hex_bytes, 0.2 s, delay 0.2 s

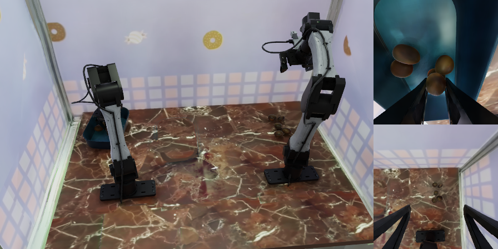R 422 625 1106, -3 87 49, 100 -1 8, 98. L -333 899 1069, 1 100 -2, 97 -2 -22, 35. Camera 944, 0 63 77, 100 0 0

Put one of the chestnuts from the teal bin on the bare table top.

7977F089280278E84825A82480A6FC804812806B39
